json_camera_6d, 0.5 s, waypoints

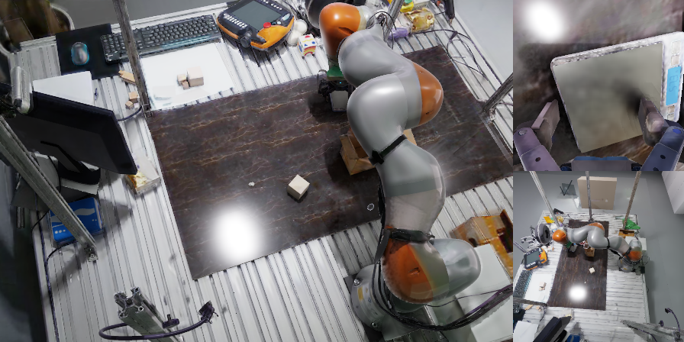R 306 -267 1654, 14 46 88, 99 3 -17, 79. Camera 1349, 7 -44 -89
{"arm": {"position": [0.306, -0.267, 1.654], "rotation": [0.101, -0.889, 0.447, 0.985, 0.027, -0.170], "gripper": 0.079}}

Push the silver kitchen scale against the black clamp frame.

{"arm": {"position": [0.316, -0.265, 1.656], "rotation": [0.105, -0.887, 0.449, 0.984, 0.029, -0.173], "gripper": 0.079}}
